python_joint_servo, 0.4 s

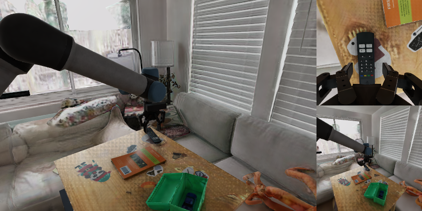R joints -169 -46 74 -119 -90 109, 703 268 50, 0 0 -100, -99 14 0, 56. Camera 322 -485 488, 45 82 -35, 87 -49 -2
arm.servo_j([-2.956, -0.801, 1.299, -2.068, -1.573, 1.898])
arm.gripper.move(0.056)

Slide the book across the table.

arm.servo_j([-3.034, -0.928, 1.471, -2.112, -1.572, 2.544])
arm.gripper.move(0.062)
